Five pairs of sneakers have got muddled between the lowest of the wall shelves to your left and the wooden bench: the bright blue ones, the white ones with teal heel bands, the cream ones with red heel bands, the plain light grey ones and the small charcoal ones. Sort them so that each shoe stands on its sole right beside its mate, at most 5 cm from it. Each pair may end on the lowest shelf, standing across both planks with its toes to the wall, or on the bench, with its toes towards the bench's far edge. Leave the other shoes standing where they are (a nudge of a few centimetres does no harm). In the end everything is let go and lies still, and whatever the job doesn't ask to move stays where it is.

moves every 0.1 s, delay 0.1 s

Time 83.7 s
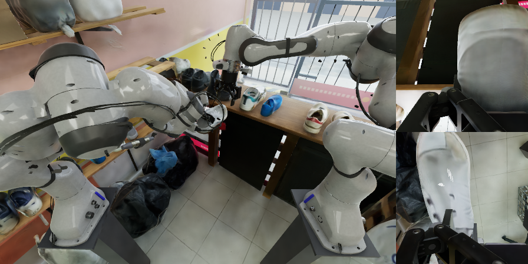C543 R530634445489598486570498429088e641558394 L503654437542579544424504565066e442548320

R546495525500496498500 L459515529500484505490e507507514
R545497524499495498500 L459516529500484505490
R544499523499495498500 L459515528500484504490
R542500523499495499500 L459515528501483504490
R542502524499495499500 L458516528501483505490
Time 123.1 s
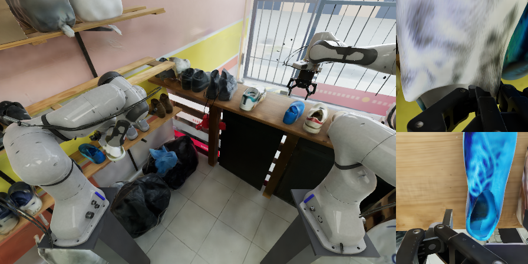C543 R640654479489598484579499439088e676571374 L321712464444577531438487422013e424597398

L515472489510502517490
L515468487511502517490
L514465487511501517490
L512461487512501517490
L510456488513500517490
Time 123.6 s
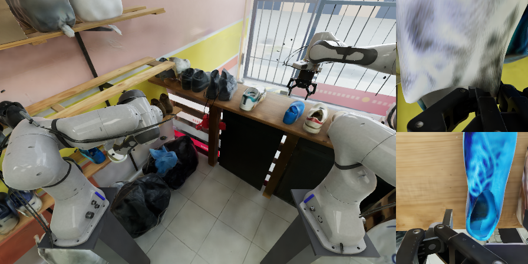C543 R640654479489598484579499439088e676571374 L328706460433562540439485422013e438610383

L507452489513499517490
L506449490513499516490
L502457494510499512490
L499465497507499508490
L496471498505498505490
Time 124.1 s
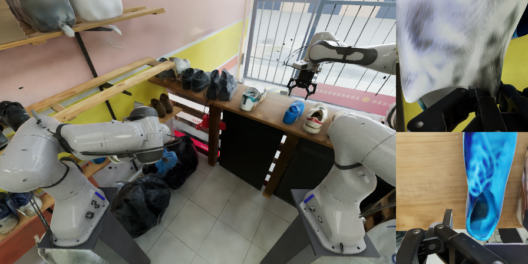C543 R640654479489598484579499439088e676571374 L332699457426548547440484422013e445618371

L494474498504498503490
L495475498504497503490
L496476498504497503490
L498480497503498502490
L501488497
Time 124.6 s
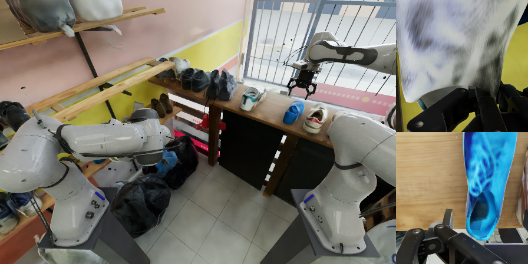C543 R640654479489598484579499439088e676571374 L330694458424544547442485420013e445619369

L503494496
L504498497
L503500498
L502501499
L500502499
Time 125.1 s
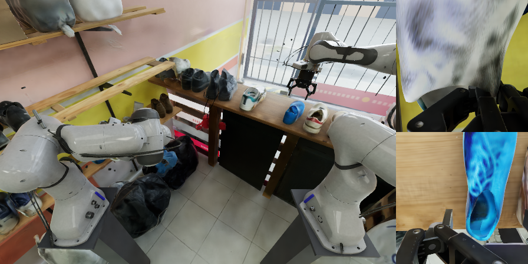C543 R640654479489598484579499439088e676571374 L331692457424544548442486420013e446618369

L499502499
L499502499
L498502500
L498502500
L499502500
L499502500
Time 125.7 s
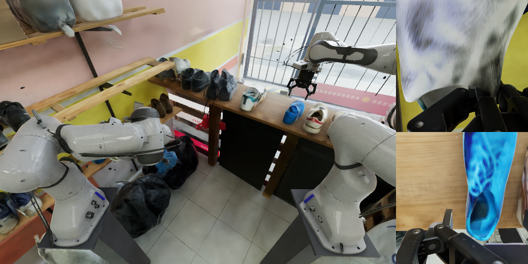C543 R640654479489598484579499439088e676571374 L330691457424544547442485420013e446618369

L500502501
L501502501
L501502501
L501502501
L501502501
L501502501
L501502501
L500501501
hold
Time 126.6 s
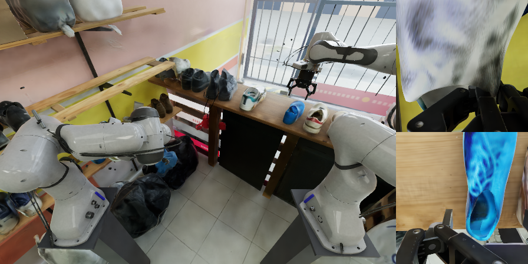C543 R640654479489598484579499439088e676571374 L331692457424544547442485420013e446617369

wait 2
R490496497 L506497500500501500490
R480493493499499500500 L514495500499502499490
R468489489 L520492499499503499490
R460486486 L526490498499504498490e513486481
R457484484 L528487496499505499490
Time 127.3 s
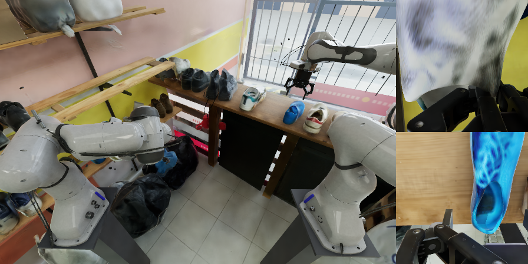C543 R632652478488598484580500440088e675571374 L334692458425545548440485421013e447616368

R456483483498499499500 L528486493499505498490
R457482482 L528487490500505498490
R458482481 L529488490500505498490
R459482481497499498500 L531487491500505498490
R459481481498499498500 L532487492500505497490
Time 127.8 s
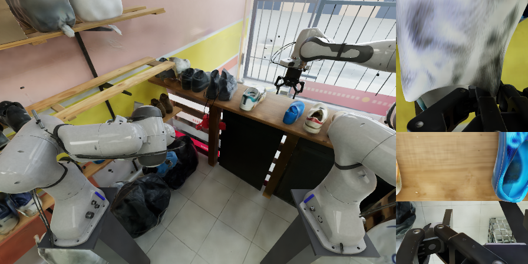C543 R615647473487598484580501441088e674569375 L345688458429547553435484426013e451611361

R460482481498500498500 L535486493500506497490
R460482481498500498500 L537486493500507497490
R460483481498500498491 L539485493500508497490
R459483482498500497491 L541483493500508498490
R459484482498500497488 L543481494500509498490
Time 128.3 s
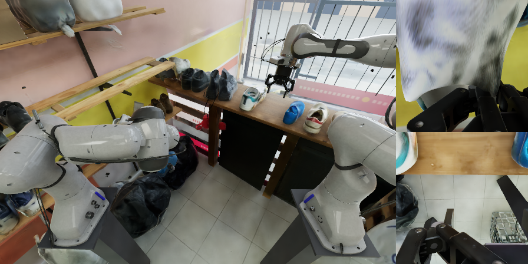C543 R598641467487598483581501441079e671566377 L358685457435548558428485432012e455606352

R458484482498500497495 L544480495500509498490
R459485481498500498491 L545479496500509498490
R459485481498500498495 L545478496500510498490
R460485481498500498490 L545478496500510498490
R460486481499500498494 L546478496500510499490
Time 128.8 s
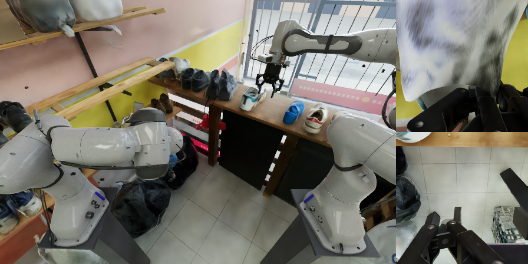C543 R582635461488598483581500442067e666563380 L376681456443550565421487441012e457600341

R459486481499500498490 L546479496499510499490
R459486480499500498495 L547479496499510499490
R459487480499500498491 L546478496499510499490
R459487480499501498495 L546477496500510500490
R459488480498501497489 L547477495500510500490
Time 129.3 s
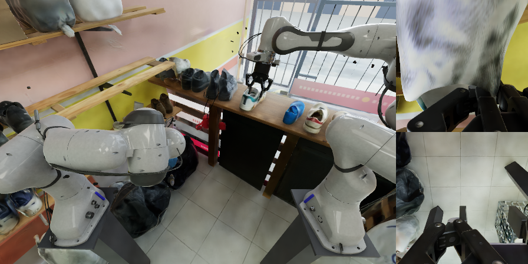C543 R565630454487598483582501442051e661560384 L393676456453552571413488452012e458593331

R459488480498501497494 L547477495500510500490
R459488481499500497490 L547477495500510500490
R460487482499500498495 L547477495500511500490
R462488483 L548478495500511500490e495481473
R465488484 L548478495500511500490
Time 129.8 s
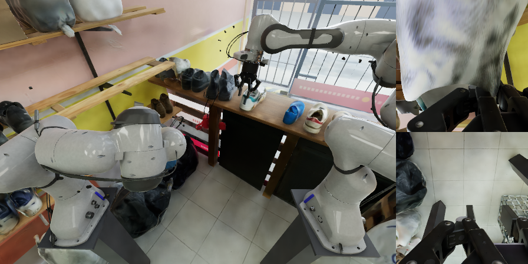C543 R549627447487598482582500442040e654558387 L411671456463552577408488464012e457587324

R468490486 L548479494500510499490
R470490488 L548479493501509498490
R473490490 L548479493501509498490
R474490491 L550479494502510498490
R476491492 L552480495502511498490e493488478
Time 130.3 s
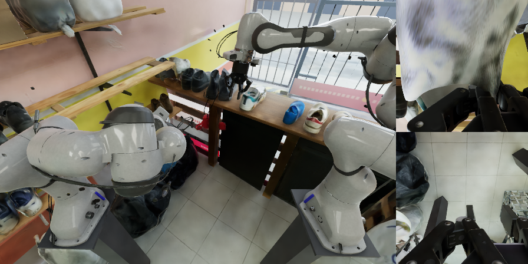C543 R537624441487598482582500443040e648556390 L427666455473554580404488476012e456582318

R477492493 L553480496502511499490
R479494494 L554481496501512499490
R481495495498500498500 L555481496501512499490
R483497496498500498500 L555480496501512499490
R484498497498500497500 L556481496501512499490
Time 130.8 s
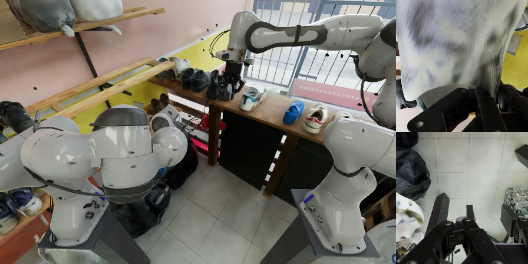C543 R529622438487597482582500443040e643556392 L444661454484553584401489489012e454579313

R489499499498500497500 L556481495501513499490
R494499501499500497500 L556482495501513499490e493498480
R498499502499501497500 L557482494501513499490
R501499503499501497500 L556484492501513498490
R502499503499501497500 L556485491500513497490
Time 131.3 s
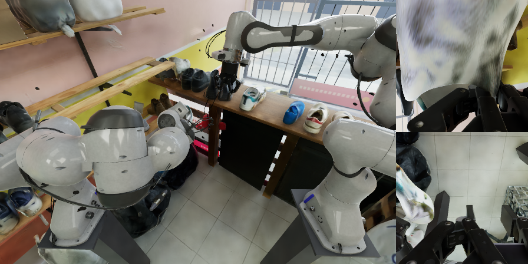C543 R526622437487597481582500443040e640555393 L462655453496552585401488503012e453577309

R502500502499501497500 L557484491501513497490
R501499502 L557484492501513497490
L557484493502513498490
L555486494502513499490
L553487495503512500490
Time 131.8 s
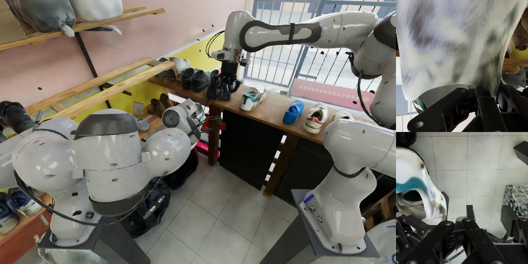C543 R526622438489597481581498442040e638553392 L479650451510553584402491517012e451576305

L549488495503512500490
R502502500 L547489495503511500490e499523485
R501502499 L544489494503511500490
R501501499 L542490494503510500490
L539491493503509500490
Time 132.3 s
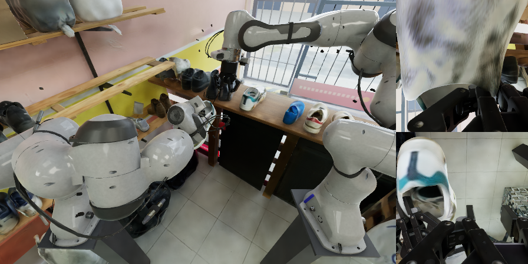C543 R526622438490598481582497442040e637552392 L492646451520552583404492528012e451578303

L537493493502508500490
L530495493502507500490
L528495493502506500490
L525495493502506500490
L525496493502506500490
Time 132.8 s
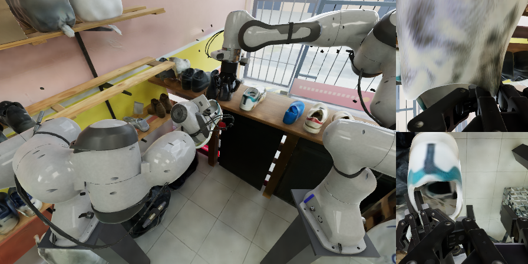C543 R526622438490598481582497443040e637552392 L498644451524551583406491533012e451580302

L523497493502505500490
L523497492502505500490
L523497492502506500490
L524496492501506500490
L522496492501505500490
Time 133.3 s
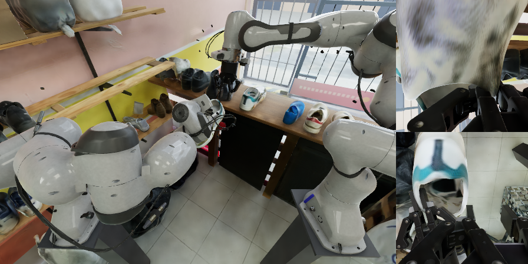C543 R526622438489597480582497442040e638553392 L502643451526551582407491535012e451582302

L519497492501505499490
L517499492501504500490e498512492
L515499492501504500490
L514499492502503500490
L514499492502503500490
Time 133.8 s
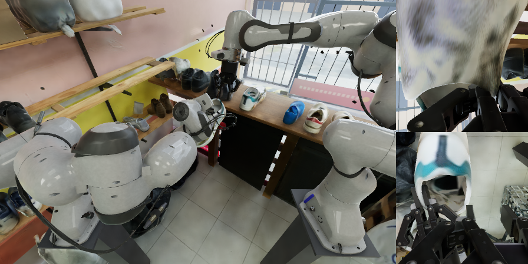C543 R526622438489597480582497443040e638553392 L503643451528551581407491537012e451583302

L513500492502503499490
L509500495
L504500498e500504498
Le501500501
L498500503
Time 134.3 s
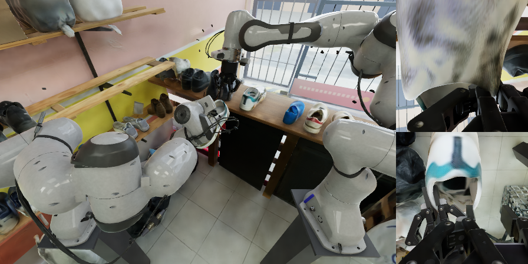C543 R526622438489597480582497443040e638553392 L507643448531549581409491540012e451586299

L498499503
L499499502
L499499502
hold
hold
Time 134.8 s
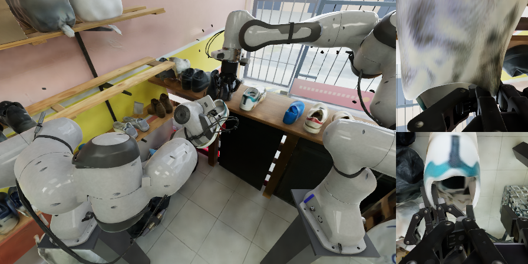C543 R526622438489597480582497443040e638553392 L506643449530549582408492539012e451586300

hold
hold
L500500498
L500501498
L500501498
